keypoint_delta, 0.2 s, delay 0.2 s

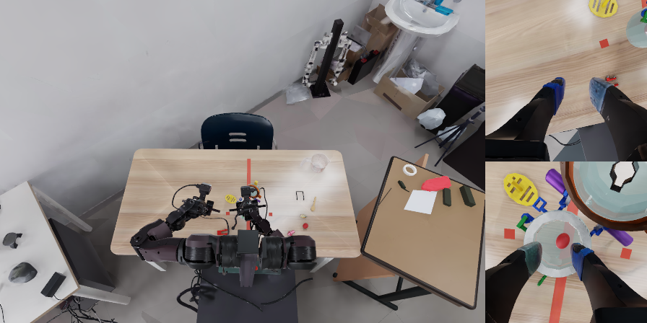R 20 1235 492, -7 87 49, 99 0 15, 29. L -162 1153 460, 12 91 40, 96 0 -29, 25. Camera 1337, 0 86 51, 100 0 0

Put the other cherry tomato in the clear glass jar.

R500483499496499500505499501 L500500500496500501505500498
